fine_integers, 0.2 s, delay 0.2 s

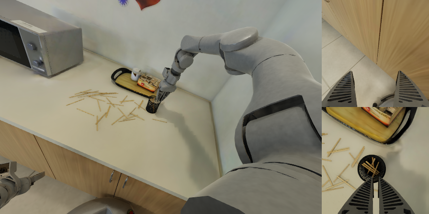R 597 -478 129, 18 -3 -98, -17 -99 0, 13. L 454 224 -177, 53 -2 -85, -2 -100 1, 119. Base. Head -33 45. Camera 60 -10 640, 57 -54 -62, -45 -84 32
59705,-47846,12897,31014,-2653,2803,1289,45448,22415,-17669,30030,-239,8551,11885,0,0,0,-5829,7920

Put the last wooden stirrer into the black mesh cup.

59188,-47891,15590,31266,-1168,1683,1381,45448,22417,-17659,30027,-239,8568,11883,-4,3,-2,-5828,7905
